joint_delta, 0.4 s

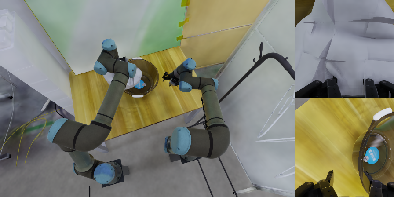R joints 68 -96 113 -115 -70 21, 512 -267 237, 24 29 -93, 61 70 38, 59. L joints 58 -71 68 -88 -90 -116, 609 88 323, 0 0 -100, -100 8 0, 41. Camera -48 39 1250, 41 -11 -90, -26 -97 0

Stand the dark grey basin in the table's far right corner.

R571585489400489575501 L500500499500500500460
